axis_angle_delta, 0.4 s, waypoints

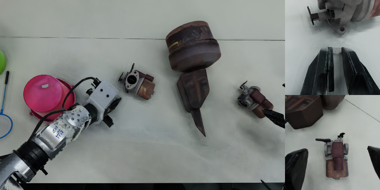R 295 -330 120, 54 60 -59, 74 -67 -1, 79. L 317 56 10, 53 -53 -66, -70 -72 1, 15. Camera 159 3 721, 23 -3 -97, 1 -100 3

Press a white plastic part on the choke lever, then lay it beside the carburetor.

right position: 0.2 0.2 -0.4; rotation: -0.75 0.66 0.00 3.1; gripper: 8.0
left position: 0.0 0.0 0.0; gripper: 2.6
